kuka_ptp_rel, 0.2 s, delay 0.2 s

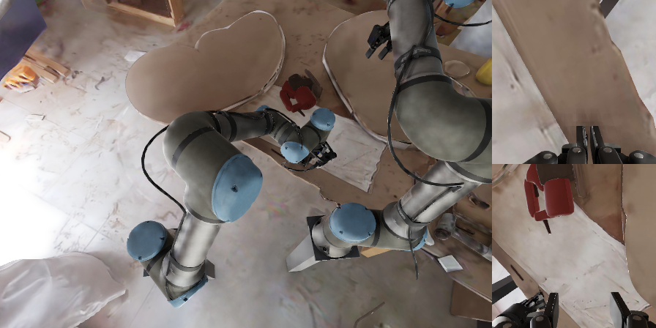R joints -101 -100 -73 -103 105 -17, 518 -474 364, -3 26 -97, 9 -96 -26, 50. L joints -140 -121 -98 -50 91 103, 304 -258 17, -1 0 -100, -45 89 0, 8. Camera -168 13 965, 46 -2 -89, -8 -100 -2

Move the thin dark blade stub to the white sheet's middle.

R: GRIP(50.1)
L: PTP_REL {A1 0.00, A2 -0.09, A3 -0.04, A4 0.13, A5 0.00, A6 0.00}
L: GRIP(7.6)
